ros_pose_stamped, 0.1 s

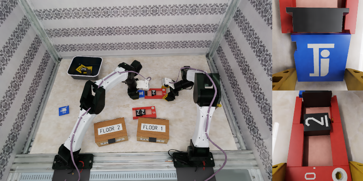R 400 -196 17, 2 76 -65, 100 -3 -1, 70. L 402 -24 16, -2 -25 -97, -100 1 2, 56. Camera -167 -41 893, 56 2 -83, -1 -100 -3
right_pose: {position: {x: 0.4003, y: -0.1960, z: 0.0165}, orientation: {x: -0.651, y: -0.632, z: -0.300, w: 0.295}}
right_gripper: {position: 0.0700}
left_pose: {position: {x: 0.4019, y: -0.0242, z: 0.0162}, orientation: {x: 0.699, y: -0.703, z: 0.082, w: 0.096}}
left_gripper: {position: 0.0556}

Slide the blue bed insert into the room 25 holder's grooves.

right_pose: {position: {x: 0.4003, y: -0.1960, z: 0.0166}, orientation: {x: -0.651, y: -0.632, z: -0.300, w: 0.295}}
right_gripper: {position: 0.0611}
left_pose: {position: {x: 0.4012, y: -0.0214, z: 0.0233}, orientation: {x: 0.696, y: -0.708, z: 0.082, w: 0.089}}
left_gripper: {position: 0.0486}
